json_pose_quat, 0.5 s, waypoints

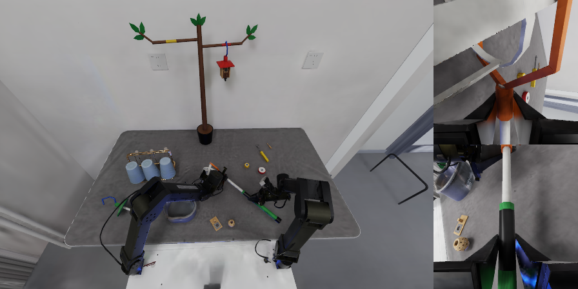R 263 -217 50, 16 81 -57, 66 -52 -54, 20. L 386 -91 70, 69 -47 -55, 34 -45 82, 19. Camera -125 -22 880, 68 -3 -73, -4 -100 1
{"right": {"position": [0.263, -0.217, 0.050], "rotation": [0.402, -0.839, -0.285, -0.232], "gripper": 0.020}, "left": {"position": [0.386, -0.091, 0.070], "rotation": [0.399, 0.811, 0.341, 0.260], "gripper": 0.019}}

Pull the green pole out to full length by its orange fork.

{"right": {"position": [0.263, -0.215, 0.052], "rotation": [0.409, -0.837, -0.281, -0.231], "gripper": 0.000}, "left": {"position": [0.402, -0.071, 0.076], "rotation": [0.382, 0.798, 0.359, 0.297], "gripper": 0.000}}
